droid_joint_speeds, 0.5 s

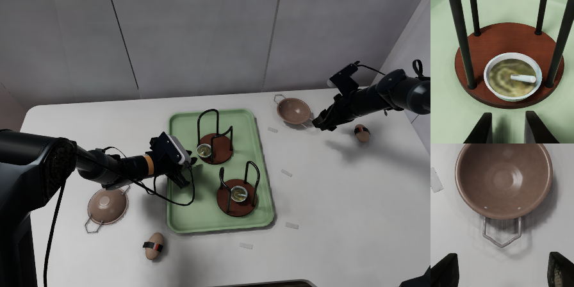R joints -12 116 -76 36 35 -71, 469 -308 89, 42 28 -86, 57 -82 1, 60. L joints -14 130 -55 56 -46 -17, 404 60 30, 44 -74 -51, -86 -50 -1, 21. Camera -10 24 699, 56 -4 -83, -8 -100 0

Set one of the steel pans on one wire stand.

[0.03, 0.06, -0.02, 0.01, -0.05, 0.02, 0.40, -0.03, 0.01, -0.02, -0.03, 0.02, -0.01, 0.80]
